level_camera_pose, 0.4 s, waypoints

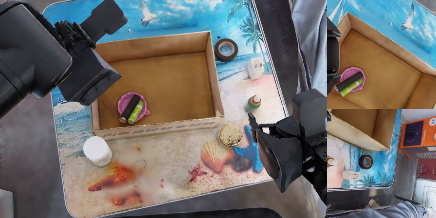R 225 827 248, -26 58 77, 94 -4 34, 105. L -138 833 321, 23 95 20, 62 1 -79, 56. Camera 985, 0 96 27, 100 0 0
R556707312474558577594496534105 L465708330523595520562501421056

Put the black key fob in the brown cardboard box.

L485725334513595528590501456015
